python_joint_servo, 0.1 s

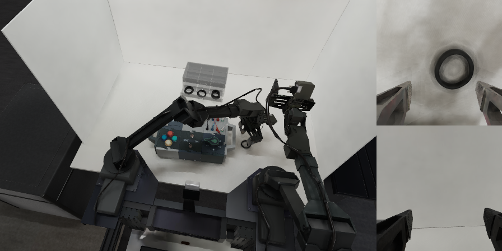R joints 1 -55 67 1 -12 1, 293 -285 373, 100 4 -3, 4 -100 -6, 67. L joints -63 56 -39 0 75 2, 254 -208 48, -2 1 -100, -91 -41 2, 61. Camera -340 -30 976, 55 9 -83, 16 -99 0
right.servo_j([0.023, -0.953, 1.176, 0.024, -0.207, 0.024])
right.gripper.move(0.067)
left.servo_j([-1.102, 0.972, -0.684, -0.008, 1.303, 0.041])
left.gripper.move(0.061)

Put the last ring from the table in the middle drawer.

left.servo_j([-1.127, 0.939, -0.656, -0.003, 1.290, 0.022])
